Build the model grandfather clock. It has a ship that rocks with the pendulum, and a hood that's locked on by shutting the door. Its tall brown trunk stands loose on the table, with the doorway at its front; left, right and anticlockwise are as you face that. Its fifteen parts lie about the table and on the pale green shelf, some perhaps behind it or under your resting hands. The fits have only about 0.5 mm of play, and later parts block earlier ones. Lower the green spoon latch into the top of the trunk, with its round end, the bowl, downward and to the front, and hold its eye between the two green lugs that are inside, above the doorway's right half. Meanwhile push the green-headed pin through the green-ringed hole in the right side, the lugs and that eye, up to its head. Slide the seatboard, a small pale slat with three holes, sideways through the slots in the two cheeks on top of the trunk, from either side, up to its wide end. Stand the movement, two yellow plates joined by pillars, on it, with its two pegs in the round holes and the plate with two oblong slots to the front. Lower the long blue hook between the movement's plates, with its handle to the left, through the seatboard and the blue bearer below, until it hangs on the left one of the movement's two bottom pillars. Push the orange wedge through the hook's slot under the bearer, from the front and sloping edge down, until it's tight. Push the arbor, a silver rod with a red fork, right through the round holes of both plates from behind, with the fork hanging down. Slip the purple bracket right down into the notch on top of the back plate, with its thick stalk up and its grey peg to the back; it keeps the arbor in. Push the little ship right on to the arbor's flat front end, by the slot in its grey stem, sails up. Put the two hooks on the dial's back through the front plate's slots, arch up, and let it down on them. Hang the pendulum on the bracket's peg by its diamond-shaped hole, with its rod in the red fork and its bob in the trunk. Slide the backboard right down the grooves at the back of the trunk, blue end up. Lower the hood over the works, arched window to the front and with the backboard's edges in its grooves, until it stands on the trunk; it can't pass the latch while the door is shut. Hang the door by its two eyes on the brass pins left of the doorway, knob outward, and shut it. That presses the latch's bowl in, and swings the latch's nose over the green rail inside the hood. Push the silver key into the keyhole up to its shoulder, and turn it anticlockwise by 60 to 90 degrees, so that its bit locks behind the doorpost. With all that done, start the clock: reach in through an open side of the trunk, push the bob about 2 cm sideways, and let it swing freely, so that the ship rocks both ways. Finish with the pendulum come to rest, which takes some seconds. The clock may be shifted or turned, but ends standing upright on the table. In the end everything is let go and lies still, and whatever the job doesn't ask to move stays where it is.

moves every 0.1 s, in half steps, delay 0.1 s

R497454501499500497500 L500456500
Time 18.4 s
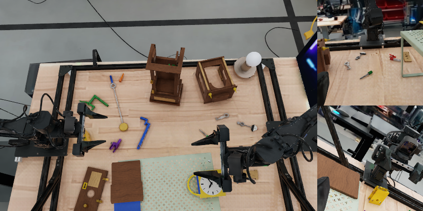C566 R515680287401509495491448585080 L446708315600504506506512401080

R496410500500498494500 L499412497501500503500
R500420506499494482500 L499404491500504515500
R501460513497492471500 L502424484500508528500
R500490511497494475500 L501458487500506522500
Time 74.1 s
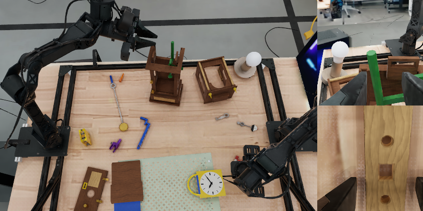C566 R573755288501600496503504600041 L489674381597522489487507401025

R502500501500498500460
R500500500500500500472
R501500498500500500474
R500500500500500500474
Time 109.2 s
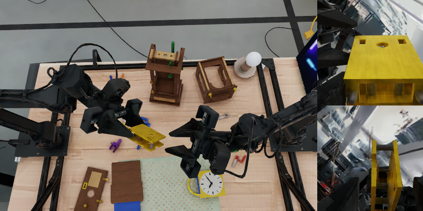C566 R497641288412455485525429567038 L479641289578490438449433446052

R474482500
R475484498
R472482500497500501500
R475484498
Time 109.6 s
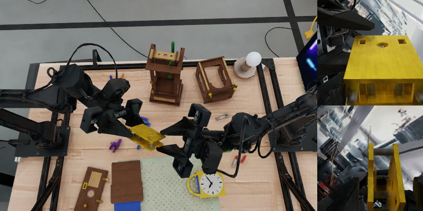C566 R491638288412454486525431568038 L479641289578490438449433446052

R482488497
R490492498500500500462
R496500498500500500462
R500500500500500500475
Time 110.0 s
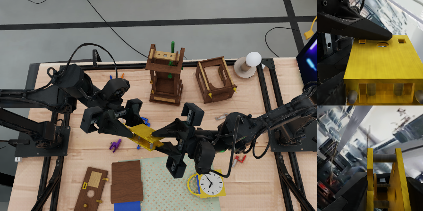C566 R489636288412454486525431568024 L479641289578490438449433446052

R500502500500498500477
R500500500500498500477
R500500500500500500477
hold
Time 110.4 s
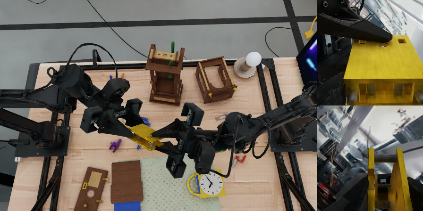C566 R489637288412454486525431568024 L479641289578490438449433446052

hold
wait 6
L498500499501500498514
L499500497501500498511
L500500500500500500510
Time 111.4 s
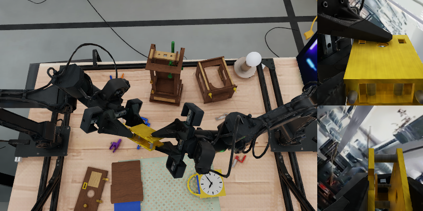C566 R489637288412454486525431568024 L479641289578490438448434446057

hold
hold
hold
hold
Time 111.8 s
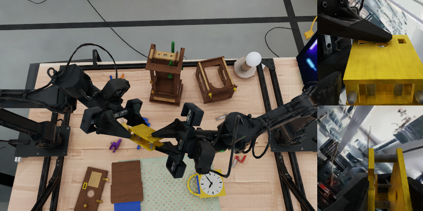C566 R489637288412454486525431568024 L479641289578490438448434446062

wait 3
R519476497495494496490 L490502509
R536452495491488494490 L478504517
R548436494491484496490 L474506522
R542440508488488493490 L479510530500494504500
R539442527487492490490 L483516541501488509500
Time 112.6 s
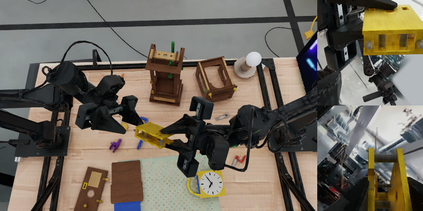C566 R496627288412457481516435574024 L475642294579490439449433445062

R535444531485494490490 L486516544503486510500
R528450544485500490490 L498516538504482512500
R521456556483506489490 L505518535503480514500
R518460563483508489490 L508516533503480514500
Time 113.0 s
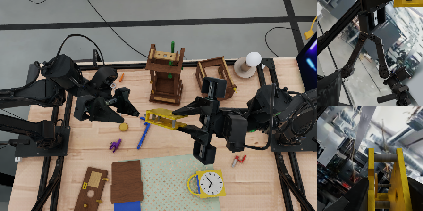C566 R501617297408463486511442581024 L474646301586498449463430439062

R521464565483510489490 L510516534503480514500
R523466565483512489490 L510514534503478514500
R521470565483512489490 L512516533503478514500
R525472566482512491490 L512514533503478514500
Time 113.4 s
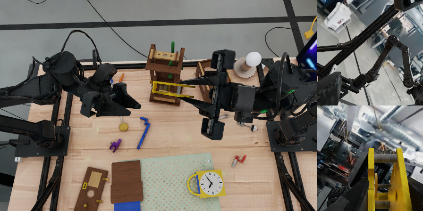C566 R504610310405470498514451586024 L477649308592508462479429433062

R528478570482512491490 L512512533503478514500
R529480568483514489490 L512512533503478514500
R526490569482514486490 L514512534503478514500
R523502572483514484490 L514514536504476517500
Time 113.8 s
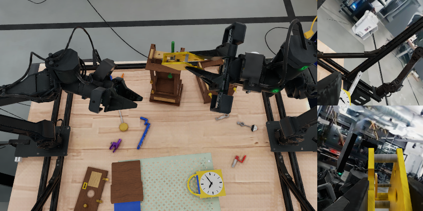C566 R509607324403479511519460590024 L480651314596518477496429429062

R518506561486512486490 L512512529503478514500
R506520554488510482490 L511510531503478514500
R498534558485510479490 L512510533505478515500
R494534552487508480490 L510510530505480515500
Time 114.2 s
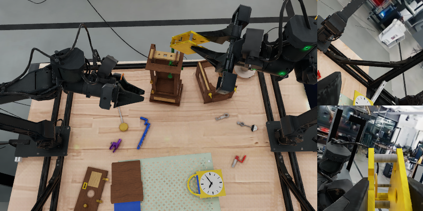C566 R511610336402490520522466591024 L482653320596527490512431428062

R486540544490504481490 L510512530505480515500
R482546540490502481490 L509512532503480514500
R478554545489502478490 L508512533505478515500
R478554545487502480490 L510512534505478515500
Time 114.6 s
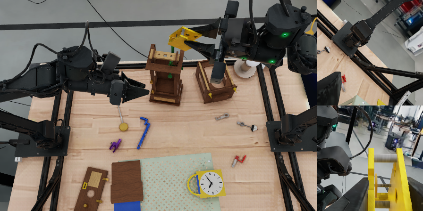C566 R508621347403509524520471593024 L485656327592538506531437429062

R478556543489502480490 L511510532505478515500
R479556541489502480490 L509512532503480514500
R480554544487500480490 L508510533503478514500
R481554546484500481490 L508512533503478514500
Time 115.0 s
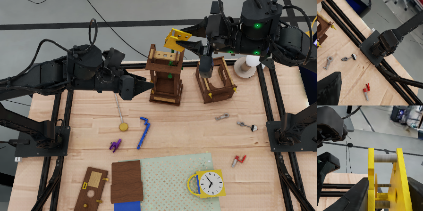C566 R504632356406525524518476596024 L487658333586547520547443433062

R481552546483500482490 L508510533505478515500
R479550546483500484490 L509510532505478515500
R479550547481500484490 L506510533505478515500
R478550549481500484490 L506510533504478512500
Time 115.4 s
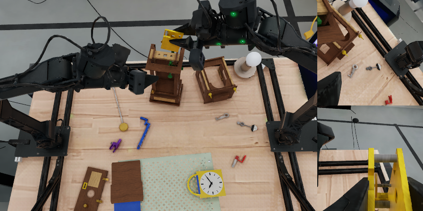C566 R500643366410539520516487598024 L489661340577554535562451440062

R480552544482498486490 L506508533504478512500
R482552540483498489490 L508510533505478515500
R483548536485498490490 L505510530505480515500
R490526520491498494490 L503506519503488508500
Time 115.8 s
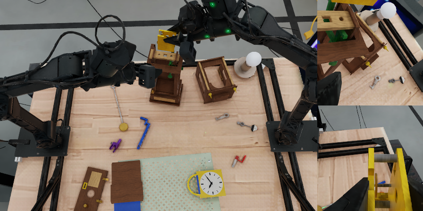C566 R496653374414548515515496599024 L491662346567559546574458447062

R497524507 L503506520503486508500
R499530502498500499490 L507508525502484512500
R499534502 L507510526502482512500
R499522502 L505508519503486510500
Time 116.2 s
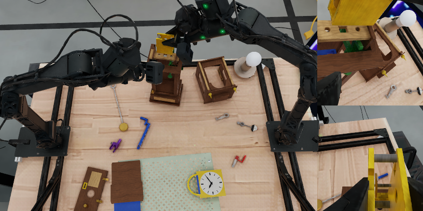C566 R495661376415551513515499599024 L492664351556563554582465455062

R500508500 L502506516503488508500
L502506516503490508500
L503506514501490507500
L502506512502492505500
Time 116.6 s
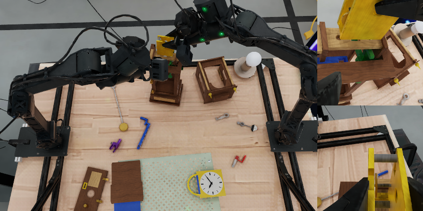C566 R496662376415551513515499599024 L493666354548564559587471461062

L501504509503494503500
L502504512502494505500
L502504512500492504500
L503504510500492504500
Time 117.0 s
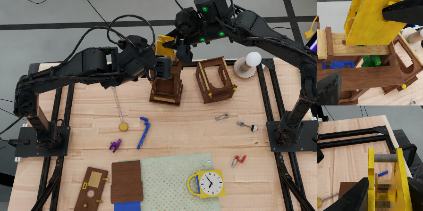C566 R496662376415551513515499599024 L493667356544565562590474464062

L502502505
hold
hold
hold
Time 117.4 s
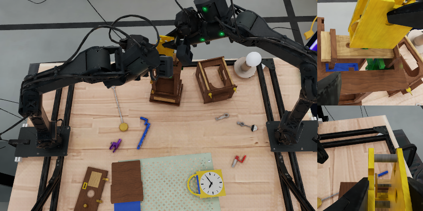C566 R496662376415551513515499599024 L493667357541565564591475467062

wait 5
L504500484508516497505
L506496470516530493505
R500478494 L506498459519536490500
R499460491 L501502460521534491500
R503454467502492501490 L501508460518532492500
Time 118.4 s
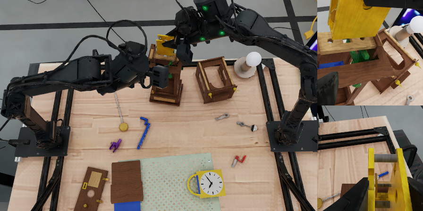C566 R495659375415551513515499599024 L494667351556557560582475448066

R505464444504484500490 L501510460514530493500
R504474443504482500490 L501508466509524493500
R507476440504478502490 L502512464509524493500
R509478435506474502490 L501516460510526491500
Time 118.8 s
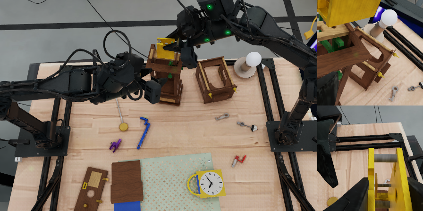C566 R496652364414550504503498600024 L493670343571548552567477430066

R510482439506476502490 L502514462509524493500
R508490437506472500490 L502516458509526493500
R511496431506468500490 L501518451511530489500
R510496450504476500490 L500514463507524492500
